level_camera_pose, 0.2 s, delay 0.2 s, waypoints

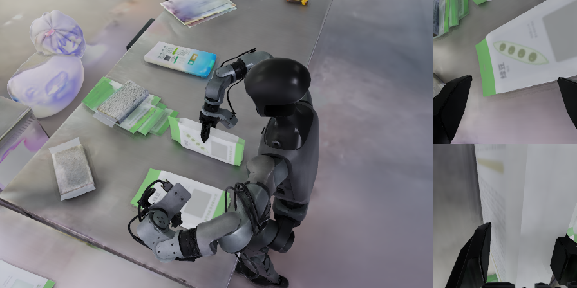R -30 862 658, -15 93 -34, -37 -37 -85, 45. L -135 787 379, 2 70 71, 71 49 -51, 81. Camera 950, 0 81 59, 100 0 0
R492715414485593466463463415045 L466697345502570571571549449081

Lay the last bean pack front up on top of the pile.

R491699410485593465463462415000 L466697345503571571570549448082
